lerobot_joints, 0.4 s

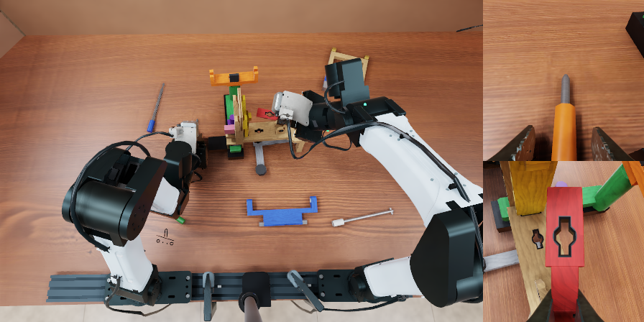R joints 13 96 67 -31 -29 -61, 374 -80 146, 32 56 -76, 95 -21 24, 13. L joints -17 115 24 61 -9 -7, 387 161 13, 86 -10 -50, -10 -99 3, 40. Camera 62 30 787, 31 0 -95, -1 -100 0
{"right_j1.pos": 13.3, "right_j2.pos": 95.6, "right_j3.pos": 67.2, "right_j4.pos": -31.2, "right_j5.pos": -28.7, "right_j6.pos": -61.4, "right_grip.pos": 14, "left_j1.pos": -17.3, "left_j2.pos": 115.4, "left_j3.pos": 24.2, "left_j4.pos": 61.3, "left_j5.pos": -8.7, "left_j6.pos": -6.5, "left_grip.pos": 42}

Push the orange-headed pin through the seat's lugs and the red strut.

{"right_j1.pos": 13.3, "right_j2.pos": 95.6, "right_j3.pos": 67.2, "right_j4.pos": -31.2, "right_j5.pos": -28.7, "right_j6.pos": -61.4, "right_grip.pos": 1, "left_j1.pos": -17.4, "left_j2.pos": 115.0, "left_j3.pos": 24.3, "left_j4.pos": 60.8, "left_j5.pos": -8.9, "left_j6.pos": -6.3, "left_grip.pos": 2}
